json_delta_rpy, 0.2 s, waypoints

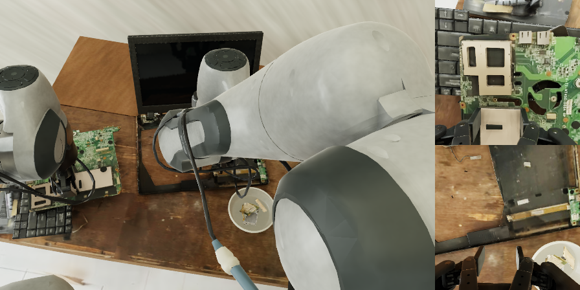R 431 -16 95, 0 0 -100, 1 -100 0, 47. L 355 300 76, 0 1 -100, 93 36 0, 53. Camera 4 -22 845, 55 0 -83, 11 -99 8

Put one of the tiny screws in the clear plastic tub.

{"right": {"position": {"x": 5.7, "y": 11.2, "z": 0.4}, "rotation": {"roll": 0.0, "pitch": -0.1, "yaw": 5.0}, "grip": 0.52}, "left": {"position": {"x": 2.0, "y": -2.4, "z": 1.8}, "rotation": {"roll": 0.0, "pitch": -0.4, "yaw": 0.1}, "grip": 0.15}}
